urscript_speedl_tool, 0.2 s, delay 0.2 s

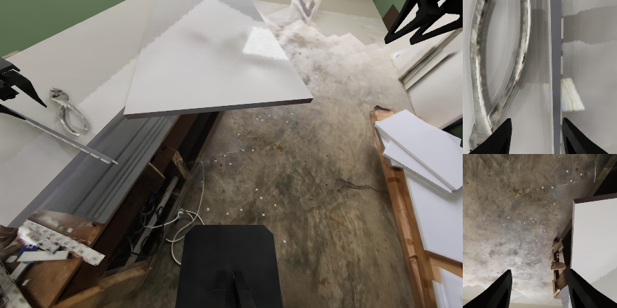R 336 120 335, 0 94 34, -100 0 -1, 49. L -474 267 268, 1 100 0, -49 1 -87, 45. Base. Camera 513, 3 87 50, 100 -3 0

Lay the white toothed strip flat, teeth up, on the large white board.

speedl(in_tool([0.000, 0.000, 0.000, 0.00, 0.00, 0.00]), a=5) # right
rq_move(130) # right
speedl(in_tool([-0.005, 0.002, 0.006, 0.02, -0.04, -0.02]), a=5) # left
rq_move(132) # left
set_base([0.000, 0.000, 0.00])
